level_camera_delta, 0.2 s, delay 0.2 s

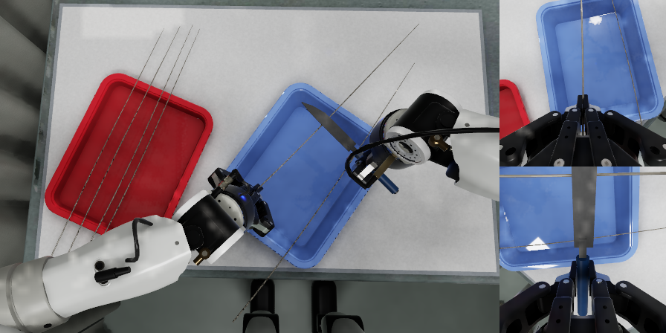R 193 674 113, -8 100 -3, 69 8 72, 15. L 4 688 61, 31 90 31, 69 2 -73, 4. Camera 837, -1 99 15, 100 1 0

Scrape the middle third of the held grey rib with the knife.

R530501529500502501485 L500500500500500500498
